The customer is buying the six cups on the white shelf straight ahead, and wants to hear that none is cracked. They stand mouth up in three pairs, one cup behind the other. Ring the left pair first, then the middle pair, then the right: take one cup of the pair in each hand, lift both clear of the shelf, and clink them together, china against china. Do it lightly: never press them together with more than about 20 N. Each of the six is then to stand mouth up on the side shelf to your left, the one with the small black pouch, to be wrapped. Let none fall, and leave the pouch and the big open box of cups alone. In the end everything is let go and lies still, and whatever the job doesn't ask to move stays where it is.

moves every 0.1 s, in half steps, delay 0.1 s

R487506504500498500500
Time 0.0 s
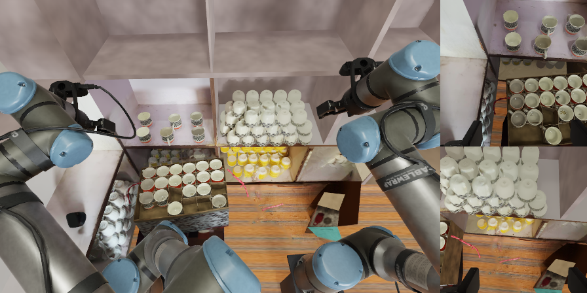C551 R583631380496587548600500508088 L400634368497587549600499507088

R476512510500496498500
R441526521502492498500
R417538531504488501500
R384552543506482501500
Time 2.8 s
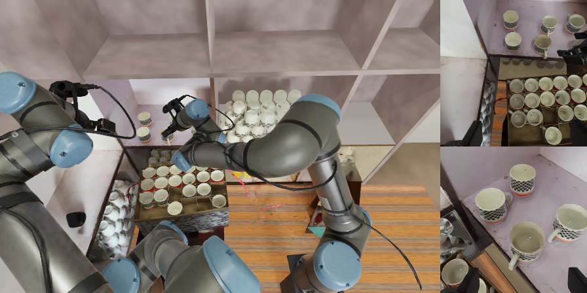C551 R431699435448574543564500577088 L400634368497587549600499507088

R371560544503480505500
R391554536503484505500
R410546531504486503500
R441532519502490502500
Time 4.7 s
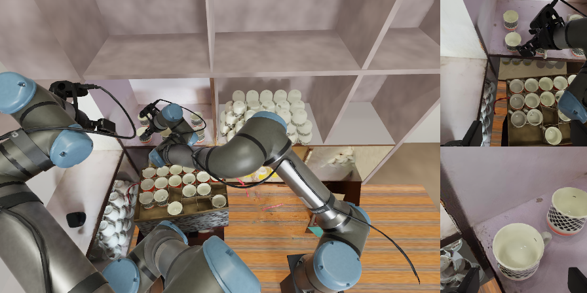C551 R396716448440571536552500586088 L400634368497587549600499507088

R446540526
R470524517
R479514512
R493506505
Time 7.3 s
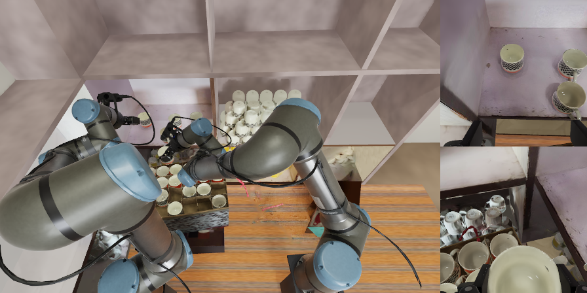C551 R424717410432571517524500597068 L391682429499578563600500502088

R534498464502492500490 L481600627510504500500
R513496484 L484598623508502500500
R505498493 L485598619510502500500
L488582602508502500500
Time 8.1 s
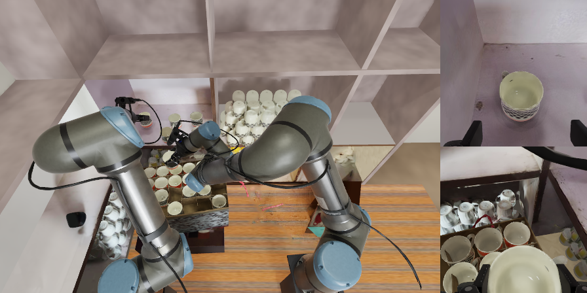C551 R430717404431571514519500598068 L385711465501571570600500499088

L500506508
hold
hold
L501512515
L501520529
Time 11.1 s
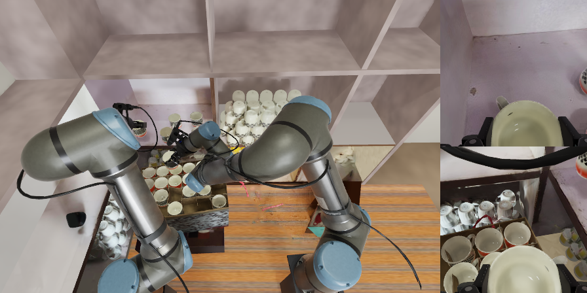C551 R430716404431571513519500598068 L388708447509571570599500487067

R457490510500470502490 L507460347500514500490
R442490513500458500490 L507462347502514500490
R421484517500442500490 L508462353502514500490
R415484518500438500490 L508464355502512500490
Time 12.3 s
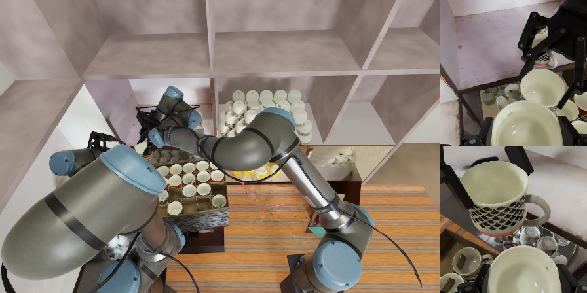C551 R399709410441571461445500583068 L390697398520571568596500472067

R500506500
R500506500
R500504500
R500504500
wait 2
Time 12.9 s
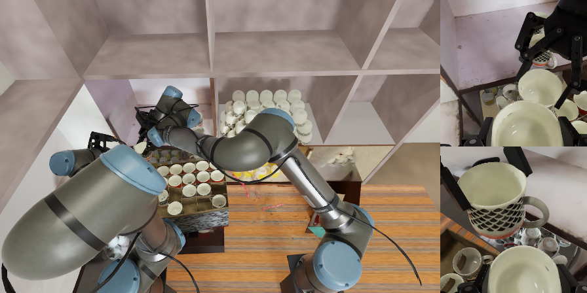C551 R399709410441571460444500583068 L391697398520570568596500472067

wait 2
R497500495 L502500502
R495500493 L505500507
R490500488 L510500512
R489498486 L511500516
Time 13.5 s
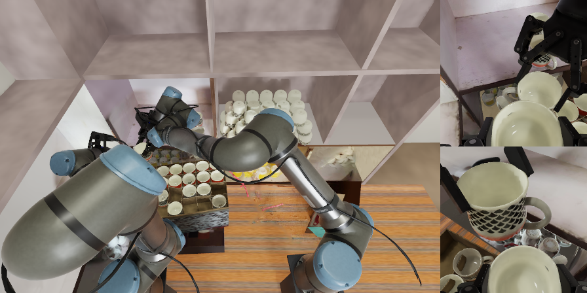C551 R398709410441571460444501583068 L391696399520570568596500473067

R492498488 L508500512
R497498493 L503500507
R502496500 L496500497
R505494507 L493500493
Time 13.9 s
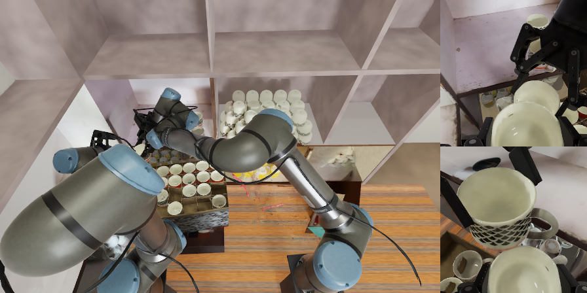C551 R397710408442571460444501583068 L392696400519570568596500473067

R510494512 L490500488
R511494516 L491500486
R508496510 L494500489
R503496505 L497500495
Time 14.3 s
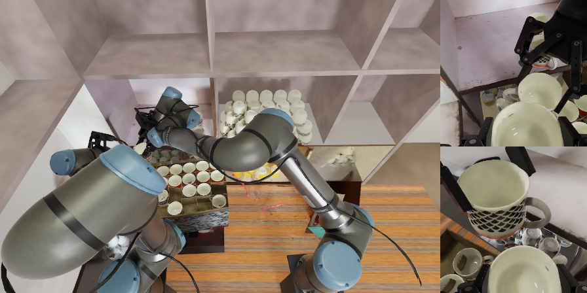C551 R399709410441571460444500583068 L390696398519570568596500473067

hold
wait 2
R491500502502504500490 L489504496500498500490
R483502503502510500490 L478504490500496500490
R460504505500522500490 L444510475500488500490
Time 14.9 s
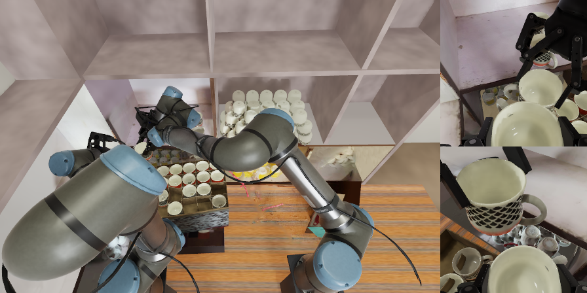C551 R398709411440571462446500584068 L389697397519570569596500474067

R446508504500530500490 L421512464502482498490
R423510507500542500490 L390516450504474499490
R413514509500548500490 L376518445504472499490
R402516510498552500490 L367520441504470501490
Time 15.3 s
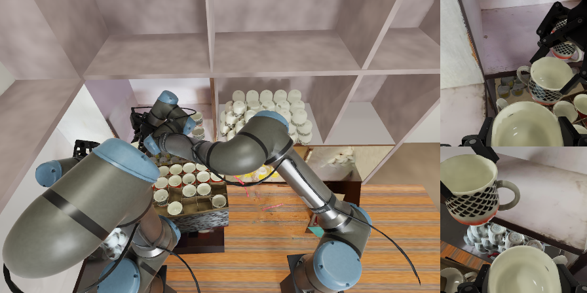C551 R388710412434571474463500593068 L374699391511569571599500485067

R402514510500552500490 L369520442504470501490
R402512510500554500490 L375520443504472501490
R404512510500554500490 L378518446502472498490
R404512510500554500490 L397516453502476498490
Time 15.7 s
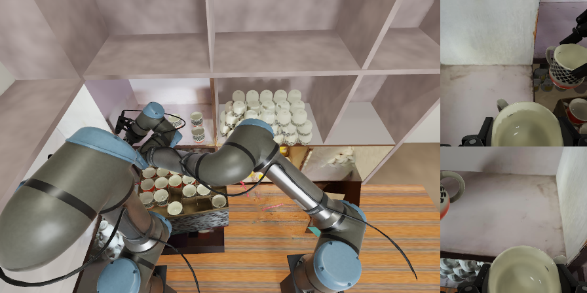C551 R371712414429571497496500600068 L351702381497567574600500503067

R404514510500552500490 L412510462502480500490
R410514511500550500490 L444508475502488500490
R415516510500548500490 L460504484502492500490
R431526507500538500490 L483502493
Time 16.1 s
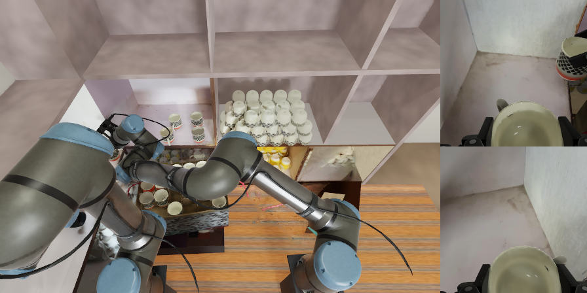C551 R354714416432571520528500596068 L337704374489567574599500514067

R442536505500528500490 L491500496
R466542506500514500490
R477538504500508500490
R492528500
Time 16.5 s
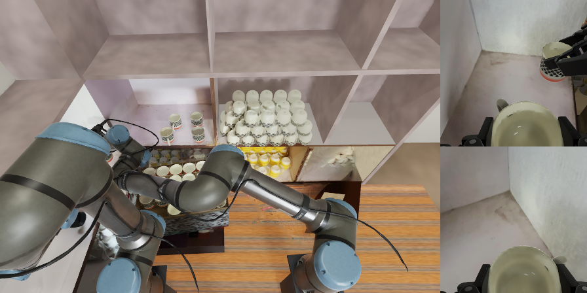C551 R345721418436571531544500590068 L335704374488566574599500516067

R494518501
R498508498
R498504500
hold
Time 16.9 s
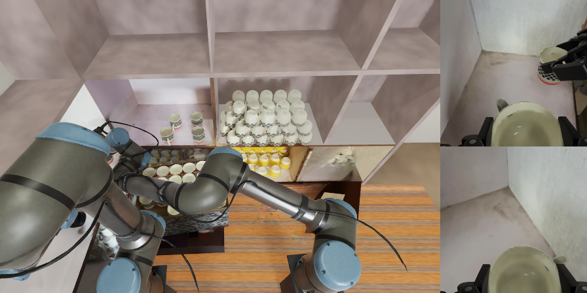C551 R344723418437571531544500590068 L335704374488566574599500516067

hold
hold
hold
R500502498500500500520
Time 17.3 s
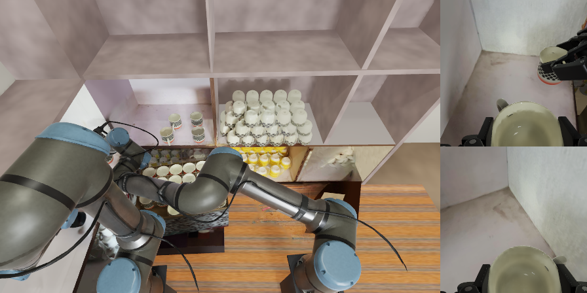C551 R344723418436571531544500590068 L335704374488566574599500516067

R500502498500500500520 L502500502
R512494492500498500520 L502500502
R525478488500500500513 L500500502
R556456474 L500500500
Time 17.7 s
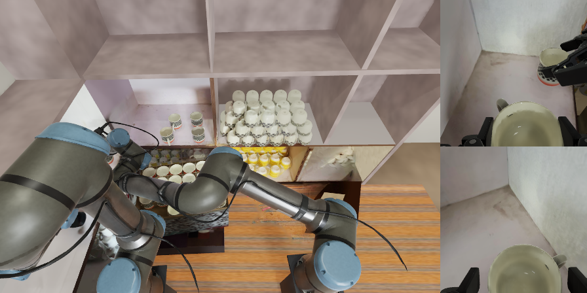C551 R346723417437571531544500590088 L335704374488566574599500516067

R578438468
R597440474500504500500 L498504510500494500490
R600450489500510500500 L496506520500488500490
R616470521500520500500 L491514547500470500490
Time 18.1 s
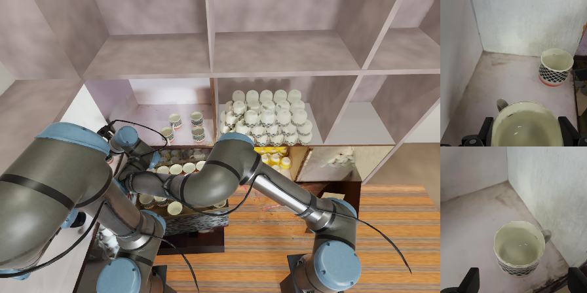C551 R361715412438571532546500589088 L334704375486566574598500519067

R628480541500526502500 L487518565500458500490
R643492558500530502500 L483526588500444498490
R647492561502530502500 L477524595500440500490
R651494562502532500500 L476526601500436500490
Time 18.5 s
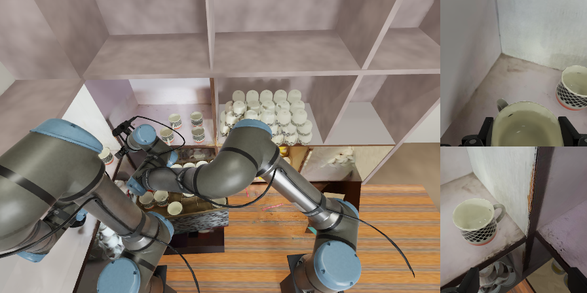C551 R382713419443571541559500581088 L332708387468566567590500543067

R651496562500532500500 L477526599500436500490
R649494562500532500500 L477526597500438500490
R647494561500532500500 L479526598500438500490
R625496551500528500500 L479532586500446500490
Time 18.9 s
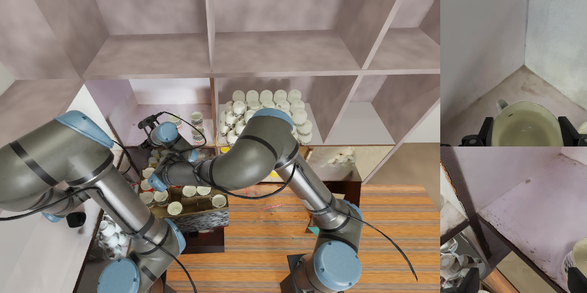C551 R409713430452571552574500568088 L327712405444566549566500575067

R606496543500524500500 L482538572500454500490
R570496530500516502500 L485546544500474500490
R551494520502510500500 L488546528500486500490
R521496508 L492538509
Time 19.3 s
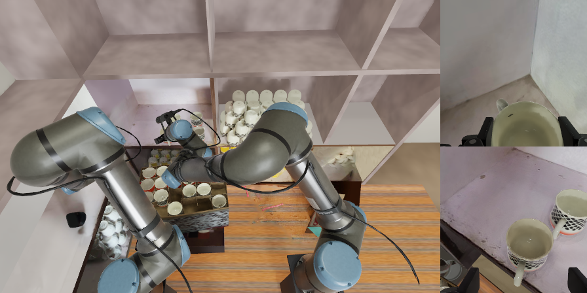C551 R426713437460571558582500557088 L324719416433566534545500589067

R511496504 L493522507
R502496502 L498510502
L498504502
hold
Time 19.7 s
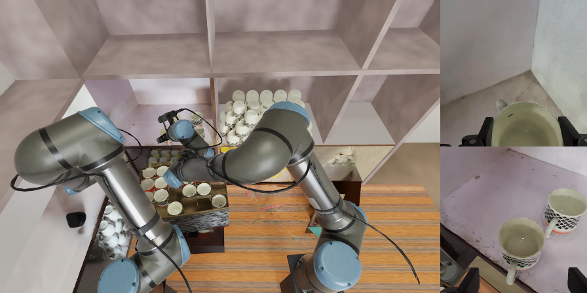C551 R428713438461571559583499556088 L323723417433566533544500590067

hold
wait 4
R492510511 L500500500500500500521
R483518523 L500500500500500500521
R466540550 L509494496500500500521
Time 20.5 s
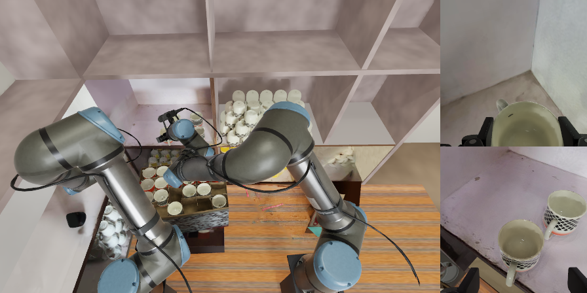C551 R428712439460570559583500556088 L323723417433566533544500590070

R456556567 L518486491500500500515
R459558565 L545468478
R468546551 L563456469
R482532529 L570450467
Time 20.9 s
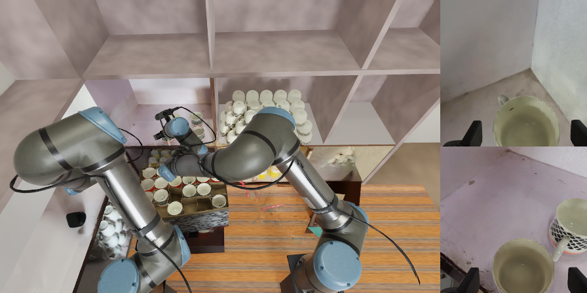C551 R420721450460570559583500556088 L329719414433566533544500590088

R486522520 L563454469
R497514506 L547466479
R498508502 L534478484
R502508498 L515490495
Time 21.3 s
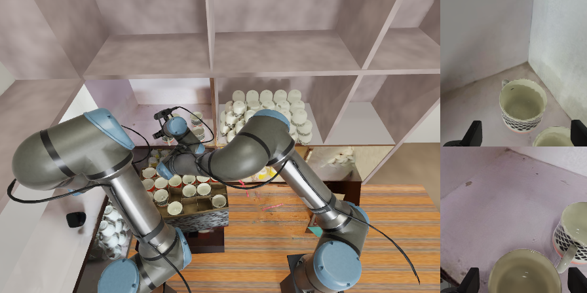C551 R418723453460570559583500556088 L337713410433566533544500590088

R500506500 L509496498
R500506500
R500504500
R500504500
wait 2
